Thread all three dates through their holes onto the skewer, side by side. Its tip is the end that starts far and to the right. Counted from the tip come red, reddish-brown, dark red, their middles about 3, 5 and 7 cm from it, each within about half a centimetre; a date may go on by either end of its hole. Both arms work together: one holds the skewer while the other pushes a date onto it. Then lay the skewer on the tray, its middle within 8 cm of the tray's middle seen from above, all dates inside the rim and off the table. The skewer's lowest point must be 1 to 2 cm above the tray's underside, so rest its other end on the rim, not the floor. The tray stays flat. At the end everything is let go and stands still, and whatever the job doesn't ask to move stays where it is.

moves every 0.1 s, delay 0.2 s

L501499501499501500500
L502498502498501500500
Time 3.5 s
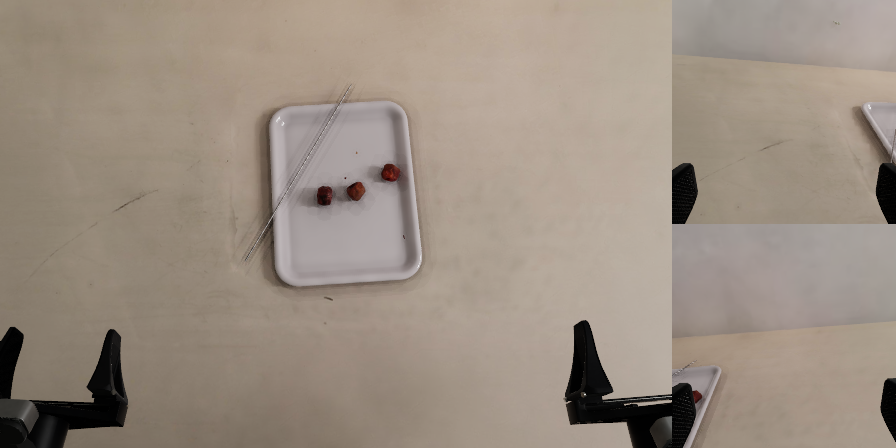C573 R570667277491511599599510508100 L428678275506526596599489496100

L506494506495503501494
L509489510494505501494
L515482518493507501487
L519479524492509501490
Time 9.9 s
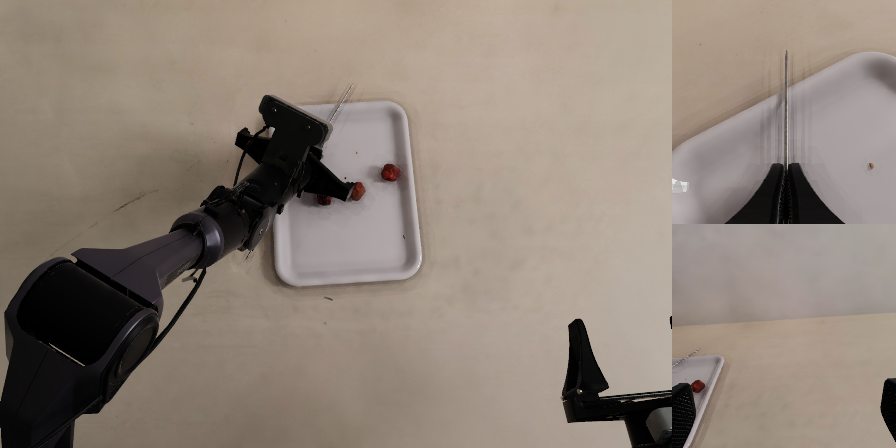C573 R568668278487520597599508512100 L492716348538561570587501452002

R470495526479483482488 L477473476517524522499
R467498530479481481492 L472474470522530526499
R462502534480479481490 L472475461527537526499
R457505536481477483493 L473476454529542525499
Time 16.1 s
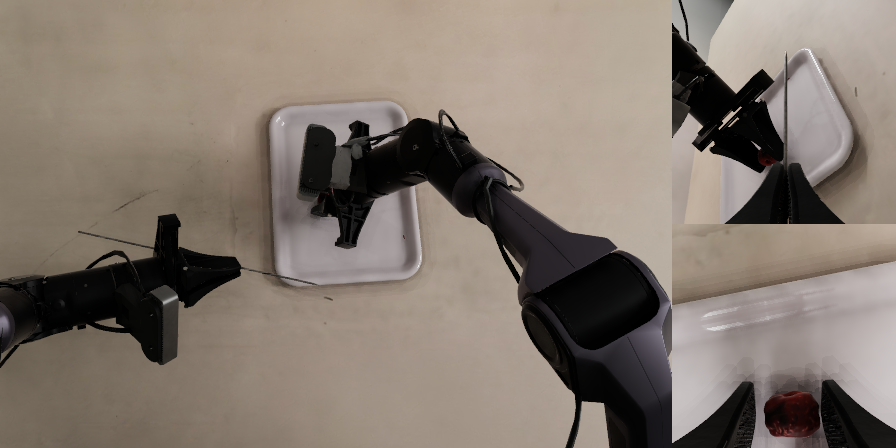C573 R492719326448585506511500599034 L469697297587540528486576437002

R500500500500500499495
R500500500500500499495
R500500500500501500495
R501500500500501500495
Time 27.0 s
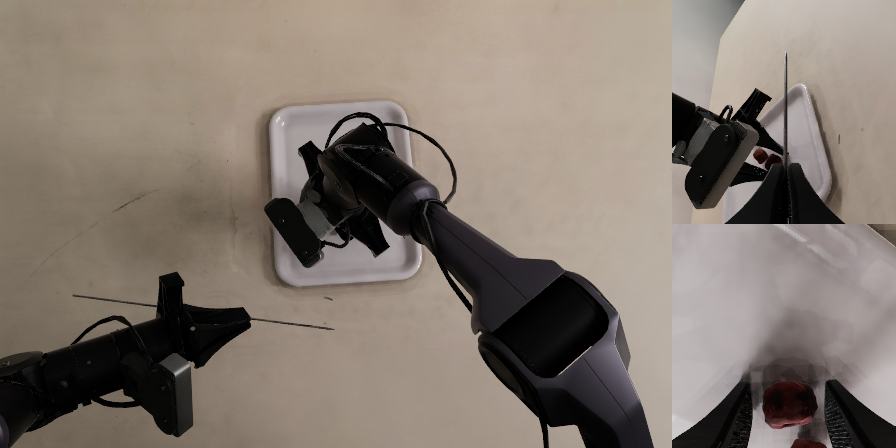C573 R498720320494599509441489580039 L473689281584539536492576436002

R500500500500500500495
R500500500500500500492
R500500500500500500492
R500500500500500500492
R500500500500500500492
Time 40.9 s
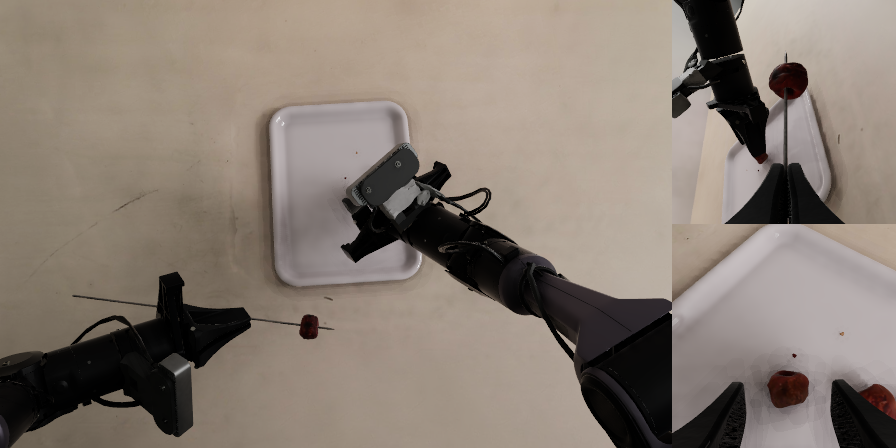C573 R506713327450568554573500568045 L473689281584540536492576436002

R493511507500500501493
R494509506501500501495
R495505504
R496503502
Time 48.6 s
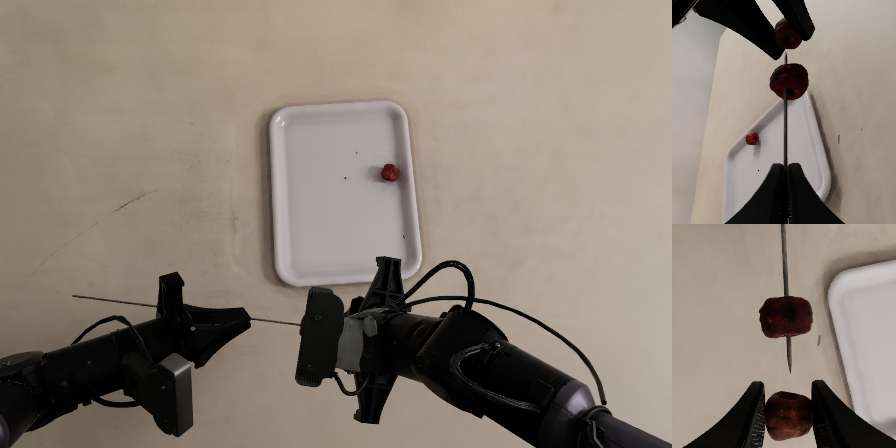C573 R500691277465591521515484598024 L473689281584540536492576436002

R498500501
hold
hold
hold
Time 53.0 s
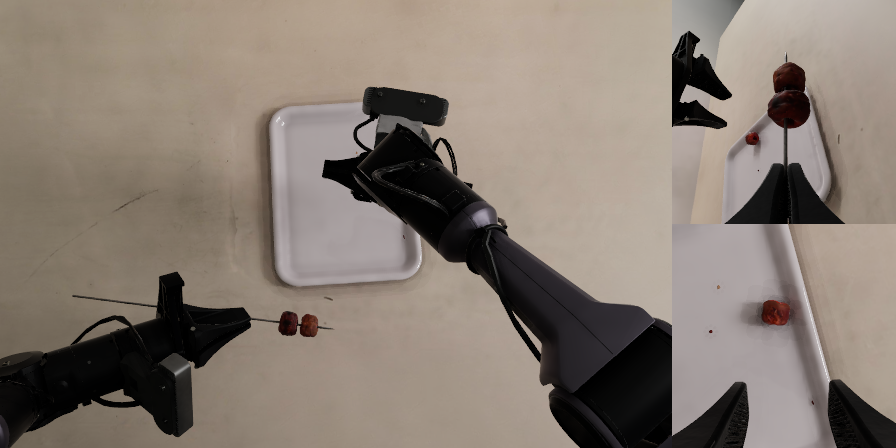C573 R515701327509595529596499471042 L473689281584540536492576436002

R499522514502511500500
R501513507501505499500
R502507505
R502503503
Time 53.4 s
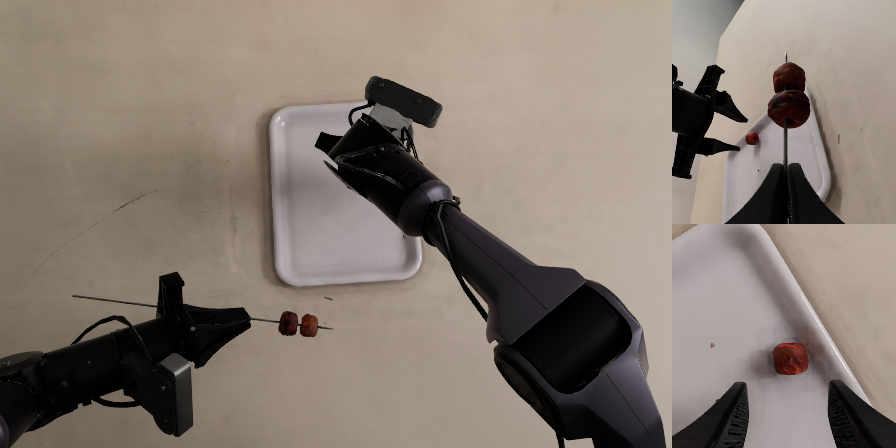C573 R514710332515595528589499455042 L473689281584540536492576436002

R501500502
R501499502
R501499502
R502499501
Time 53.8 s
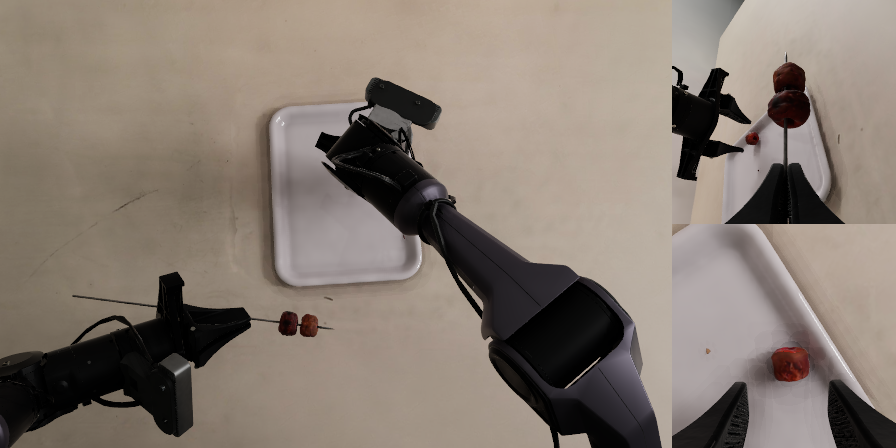C573 R514711333516595528589499454042 L473689281584540536492576436002

R502500501
R502500501
R502500501
R502500501
R502500501
R502500501
R502500501
R502500501
R502501501
R501503502
R502506503
R503510505
R504512507501500501495
R505514508502501501495
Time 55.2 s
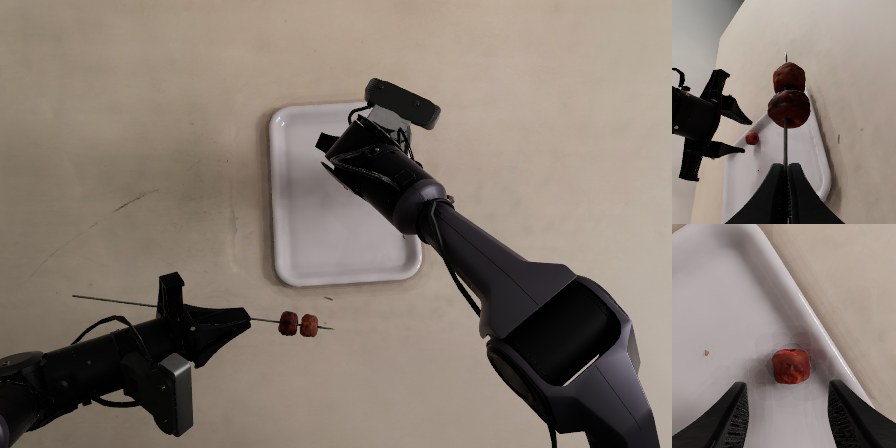C573 R514713333516595528589498454042 L473689281584540536492576436002

R505514507501501500493
R505514505501500500495
R504511504
R503507503
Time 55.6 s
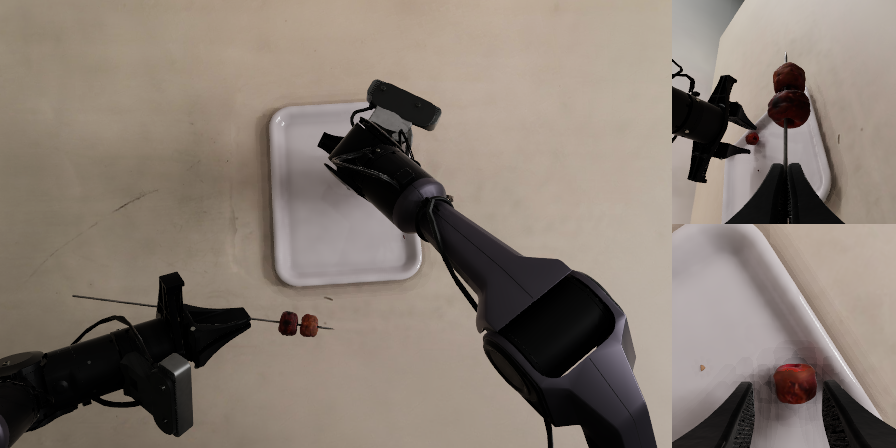C573 R515717335516594529589499454034 L473689281584540536492576436002

R503504502
R503503501
R503503501
R503503501
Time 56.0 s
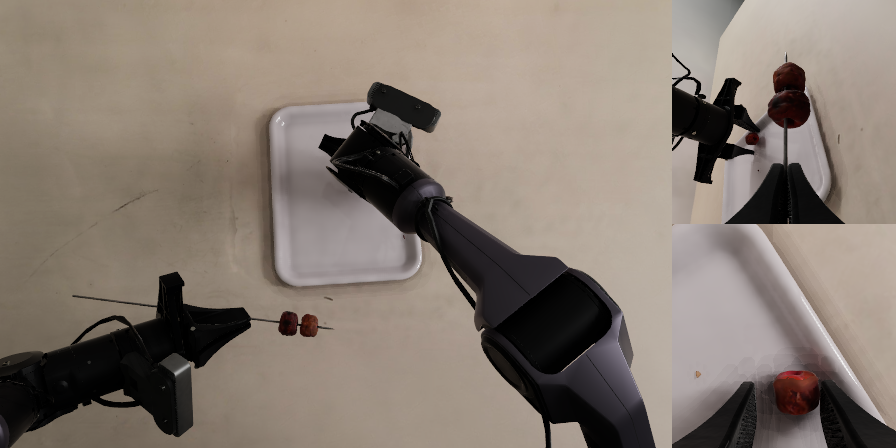C573 R515718335515594530589500454034 L473689281584540536492576436002

R503502501
R502501501
hold
hold
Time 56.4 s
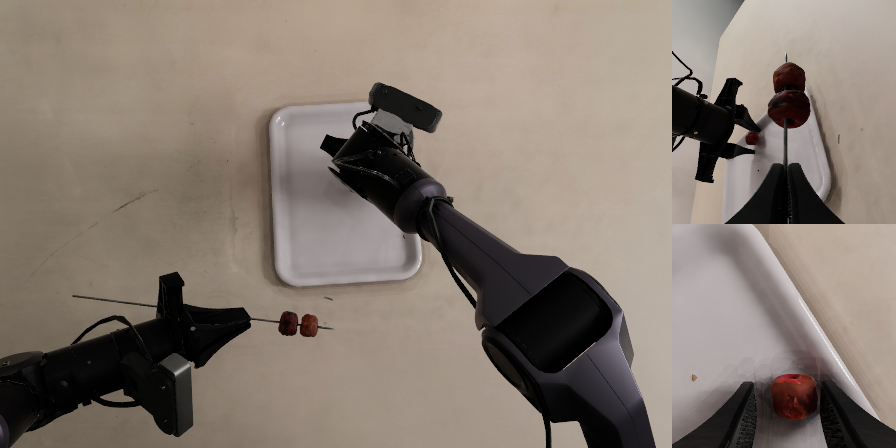C573 R515718335515594530589500454034 L473689281584540536492576436002

hold
R501501500500500500495
R500501500500500500495
R500502500500500500495
R500502501500500500495
R500501501500500500495
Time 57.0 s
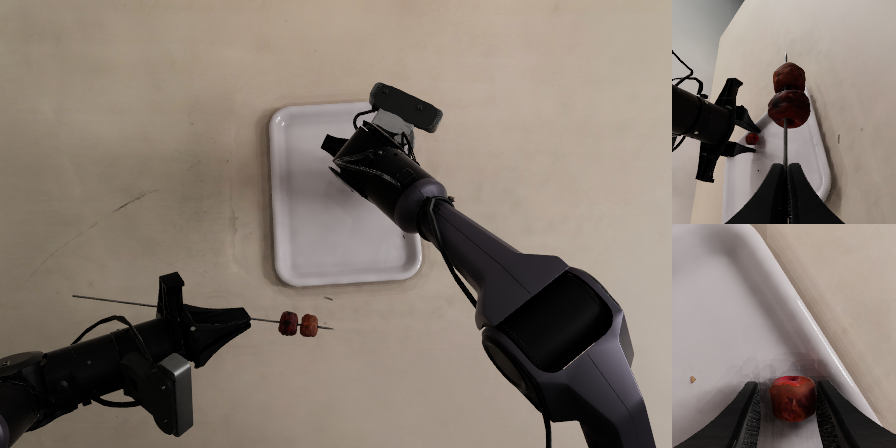C573 R516719335515594530589500454029 L473689281584540536492576436002

R500500500500500500495
R500499500500500500495
R499499501500500500495
R499499501500500500495
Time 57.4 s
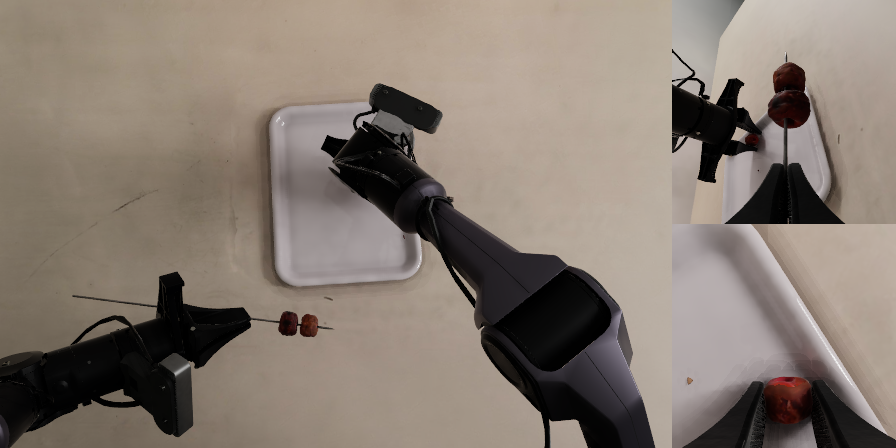C573 R516719335516594530589500454024 L473689281584540536492576436002

R499499501500500500508
hold
hold
hold
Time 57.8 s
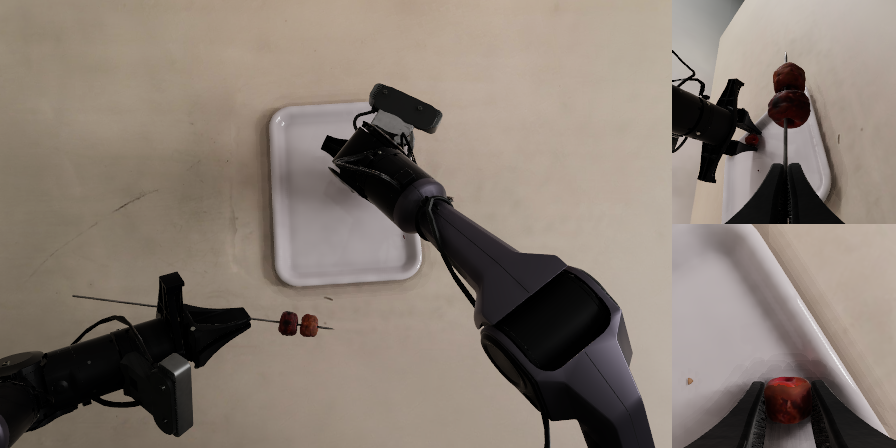C573 R515719336515594530589500454023 L473689281584540536492576436002

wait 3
R500497499
R499495499
R499489496500499500500
R498483493499497500500
R496477484497490500500
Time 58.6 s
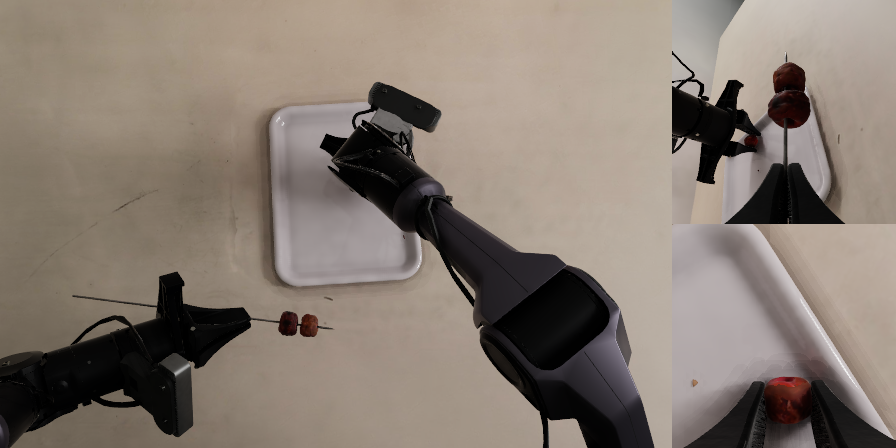C573 R515719336515594530589500454023 L473689281584540536492576436002

R494473476495483499500
R493473464493471499500
R492475455491463499500
R491478447492453500500
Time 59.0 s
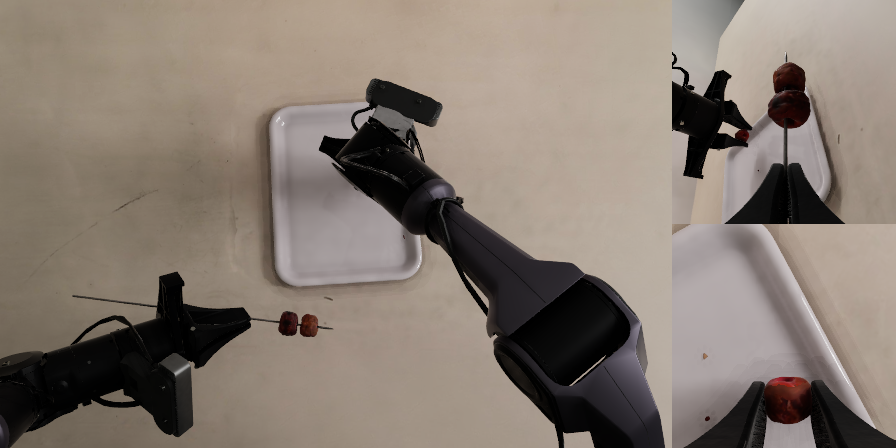C573 R515711331512595529595498467023 L473689281584540536492576436002

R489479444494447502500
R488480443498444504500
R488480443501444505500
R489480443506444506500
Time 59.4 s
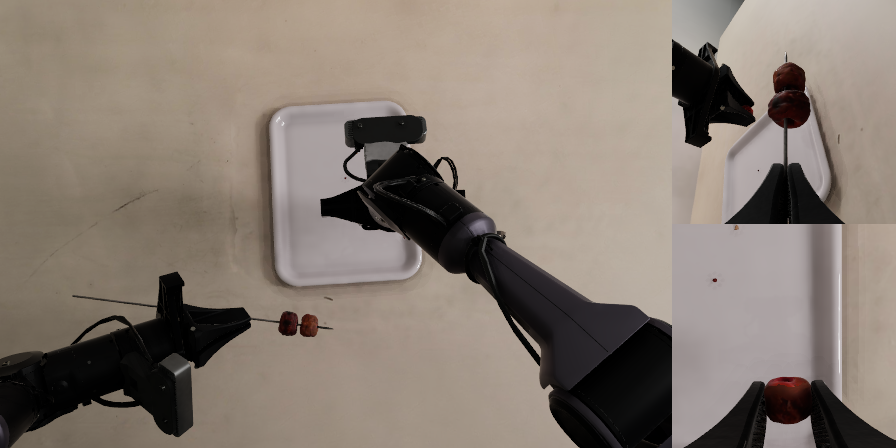C573 R514704313498598521598498521023 L473689281584540536492576436002

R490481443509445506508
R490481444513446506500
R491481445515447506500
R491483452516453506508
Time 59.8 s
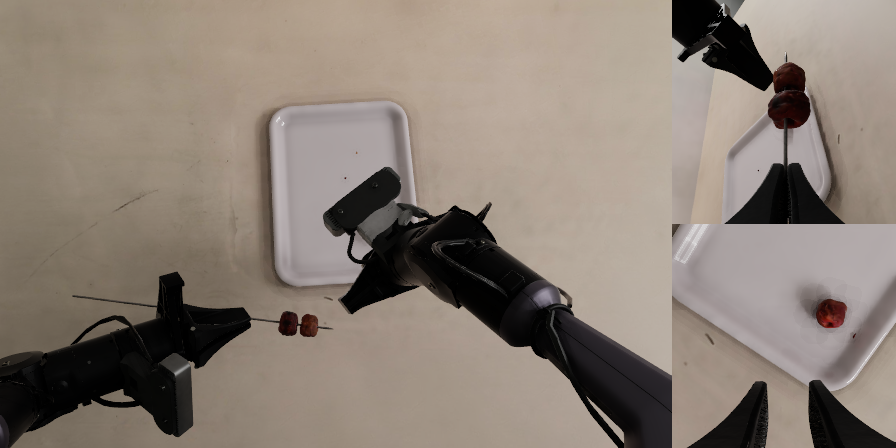C573 R512698294480596519567499574021 L473689281584540536492576436002

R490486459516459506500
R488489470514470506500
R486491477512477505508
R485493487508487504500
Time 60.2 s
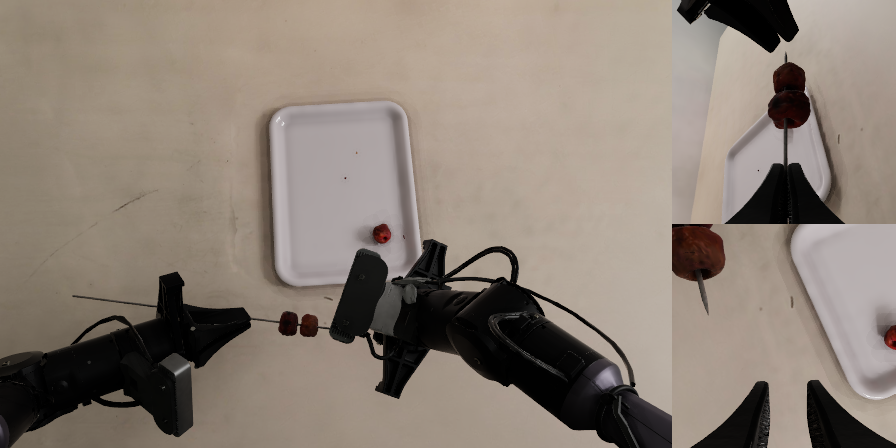C573 R509693280465592520525489596020 L473689281584540536492576436002

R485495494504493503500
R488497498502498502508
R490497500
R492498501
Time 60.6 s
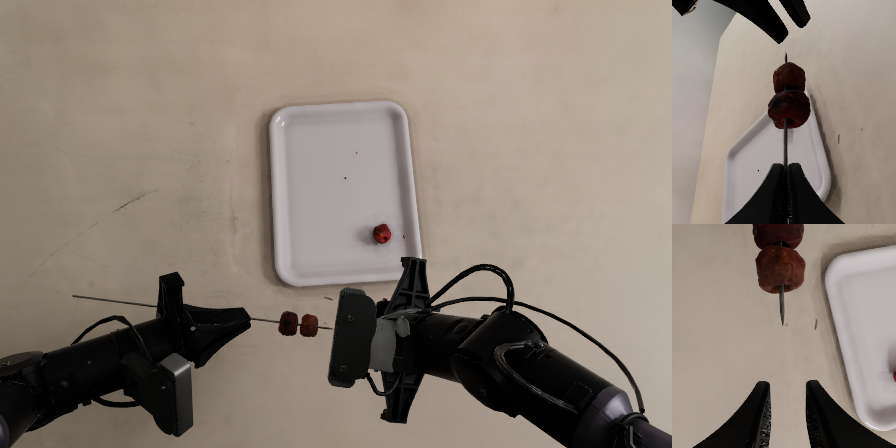C573 R506692277461590520513484598018 L473689281584540536492576436002

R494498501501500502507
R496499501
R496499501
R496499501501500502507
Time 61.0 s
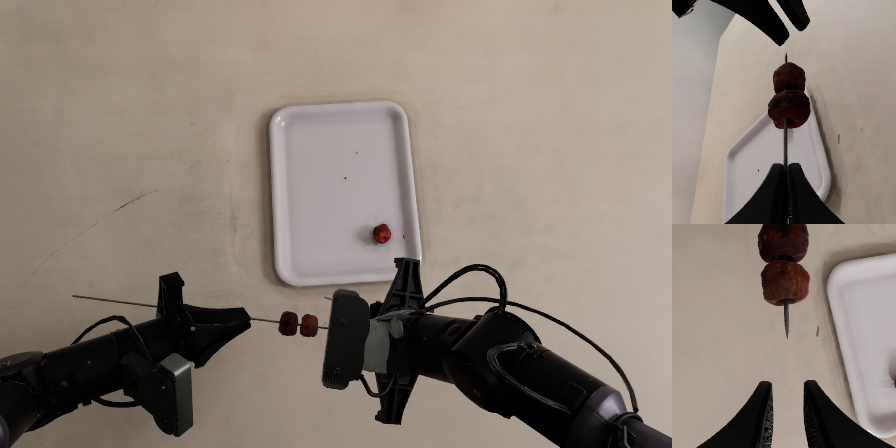C573 R505692277461590521513483598015 L473689281584540536492576436002

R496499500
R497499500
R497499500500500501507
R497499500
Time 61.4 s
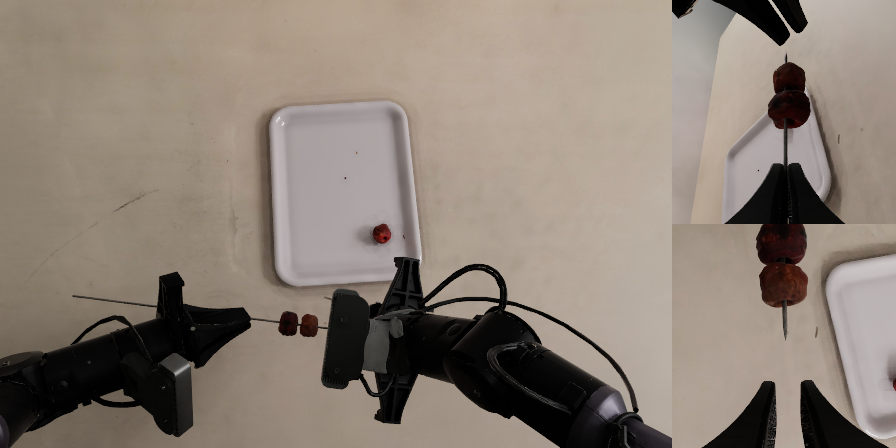C573 R505692277460589521514483598013 L473689281584540536492576436002

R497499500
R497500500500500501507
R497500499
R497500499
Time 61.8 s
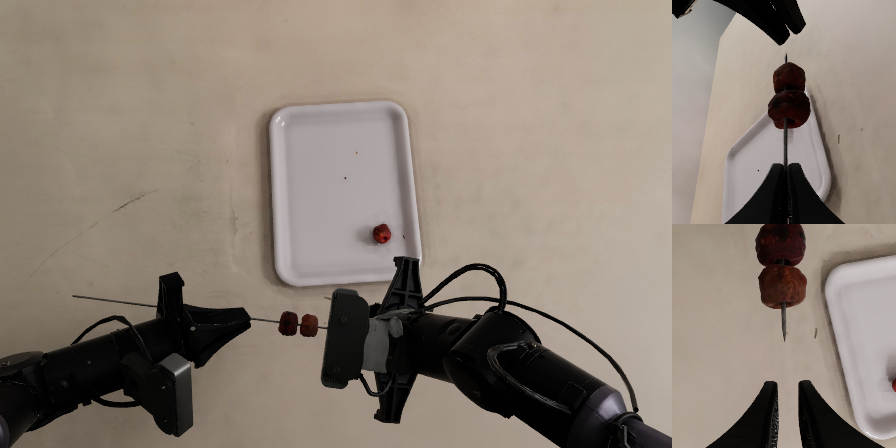C573 R505691277460589521514483598010 L473689281584540536492576436002

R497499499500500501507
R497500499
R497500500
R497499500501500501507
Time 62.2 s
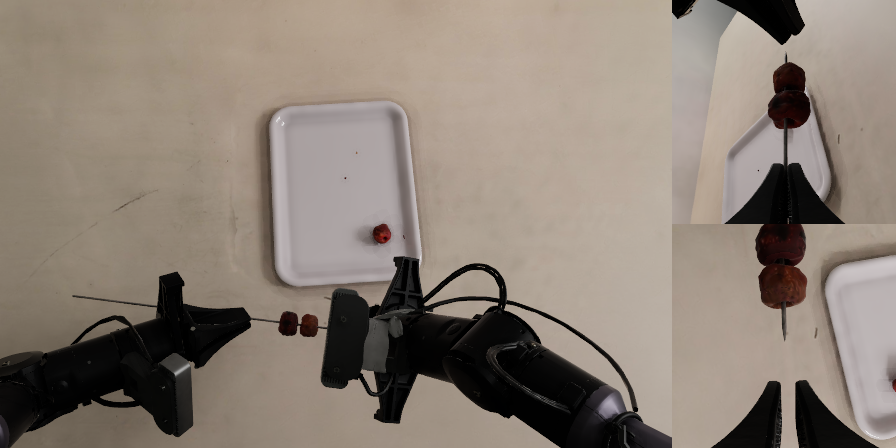C573 R505692277460589521514483598006 L473689281584540536492576436002

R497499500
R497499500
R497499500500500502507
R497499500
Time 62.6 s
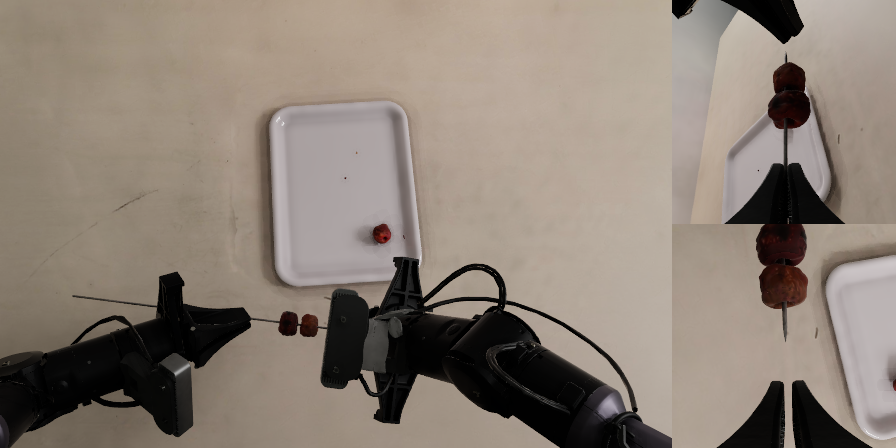C573 R505692277460589521514483598004 L473689281584540536492576436002

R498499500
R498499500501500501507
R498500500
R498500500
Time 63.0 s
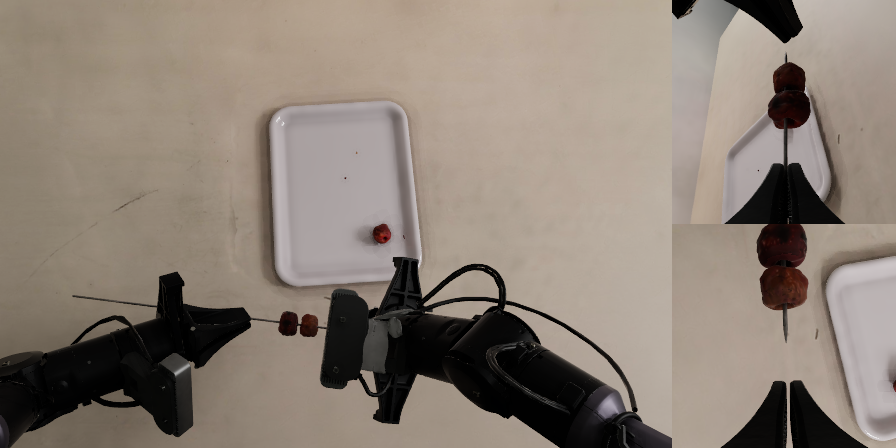C573 R504692277460589521514483598001 L473689281584540536492576436002

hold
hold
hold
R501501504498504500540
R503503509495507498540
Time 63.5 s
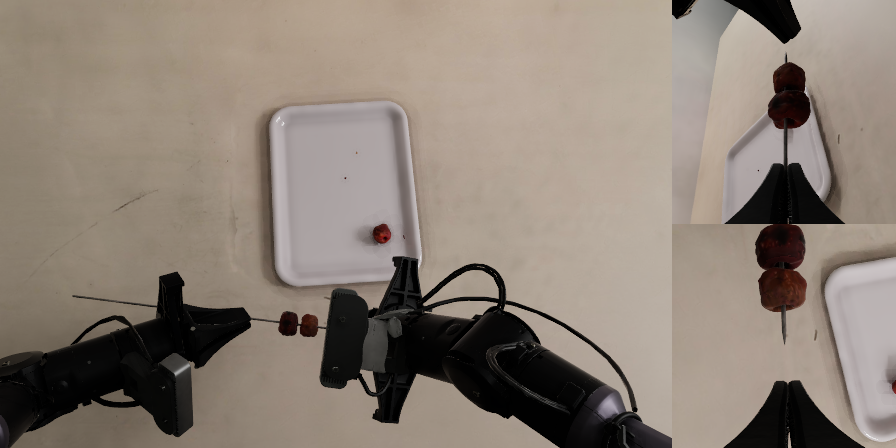C573 R504691277460589521514483598000 L473689281584540536492576436002

R505507521491517496527
R506510530487525495508
R510515544483538493500
R514519554480546492500
